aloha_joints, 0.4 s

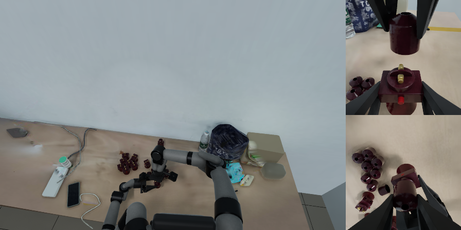R joints -69 -2 -75 -85 -87 -81 -25, 323 120 180, 1 -1 -100, -96 27 -2, 28. L joints 36 43 18 -123 24 -7 -79, 323 144 108, 16 -96 -22, -99 -16 0, 47. Camera -123 33 1240, 67 2 -74, 4 -100 1
[0.621, 0.752, 0.315, -2.142, 0.423, -0.126, -1.382, 0.52, -1.206, -0.035, -1.307, -1.477, -1.518, -1.415, -0.434, 0.31]

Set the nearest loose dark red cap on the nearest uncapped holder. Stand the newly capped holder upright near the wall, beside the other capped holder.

[0.551, 0.812, 0.236, -2.091, 0.448, -0.171, -1.427, 0.02, -1.268, -0.047, -1.377, -1.479, -1.616, -1.360, -0.259, 0.00]
